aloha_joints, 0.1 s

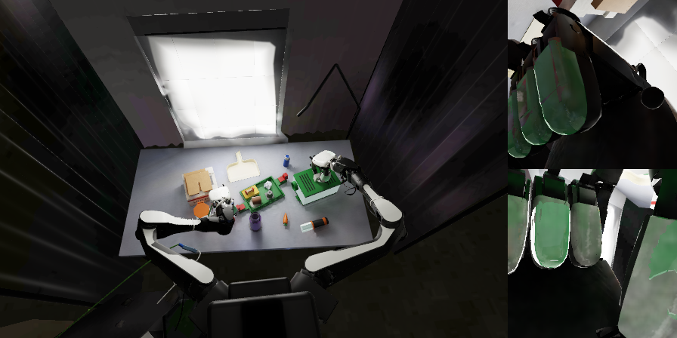R joints -32 -42 80 100 -22 -152, 469 -323 146, -25 64 -73, -96 -28 8, 21, tips 48 95 68, 48 48 72, 23 73 8, 36 71 -7, 49 71 -22. L joints 31 -70 37 -93 -80 119, 389 104 88, 23 -53 -82, 93 37 2, 60, tips 25 -115 78, 26 -29 82, 18 -73 13, 35 -70 1, 50 -70 -13. Camera -133 8 1280, 51 -2 -86, -9 -100 -2
[0.545, -1.218, 0.652, -1.622, -1.403, 2.080, 0.63, 0.025, -0.115, 0.078, 0.026, -0.029, 0.082, 0.018, -0.073, 0.013, 0.035, -0.070, 0.001, 0.050, -0.070, -0.013, -0.565, -0.733, 1.401, 1.749, -0.382, -2.649, 0.22, 0.048, 0.095, 0.068, 0.048, 0.048, 0.072, 0.023, 0.073, 0.008, 0.036, 0.071, -0.007, 0.049, 0.071, -0.022]

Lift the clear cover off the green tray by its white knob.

[0.545, -1.218, 0.652, -1.622, -1.403, 2.080, 0.68, 0.025, -0.114, 0.078, 0.026, -0.029, 0.082, 0.018, -0.073, 0.013, 0.035, -0.070, 0.001, 0.050, -0.070, -0.013, -0.634, -0.751, 1.424, 1.934, -0.396, -2.781, 0.00, 0.048, 0.095, 0.068, 0.048, 0.048, 0.071, 0.023, 0.073, 0.008, 0.036, 0.071, -0.007, 0.049, 0.071, -0.022]
